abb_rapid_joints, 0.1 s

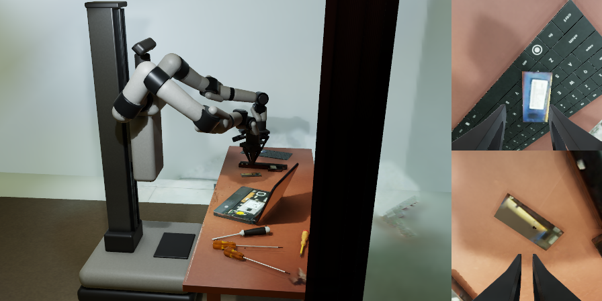R joints -52 -5 -74 -78 -35 24 -80, 408 168 69, 1 0 -100, 66 75 1, 10. L joints -41 39 -13 -43 -123 -79 -5, 433 459 40, -1 -2 -100, -41 91 -2, 40. Camera 477 -1756 823, -9 94 -34, 100 10 0
T_ROB_R: MoveAbsJ [-51.5,-4.7,-73.8,-77.8,-34.5,24.4,-80.4], vmax, fine, tool0;
T_ROB_R: g_MoveTo 10.4;
T_ROB_L: MoveAbsJ [-40.6,38.9,-12.9,-43.1,-123.1,-79.2,-4.8], vmax, fine, tool0;
T_ROB_L: g_MoveTo 40.2;

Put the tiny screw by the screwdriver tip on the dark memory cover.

T_ROB_R: MoveAbsJ [-54.2,8.1,-74.4,-89.7,-32.2,28.7,-80.2], vmax, fine, tool0;
T_ROB_R: g_MoveTo 11.2;
T_ROB_L: MoveAbsJ [-50.7,50.4,-39.8,-46.6,-87.1,-74.4,-17.1], vmax, fine, tool0;
T_ROB_L: g_MoveTo 41.2;
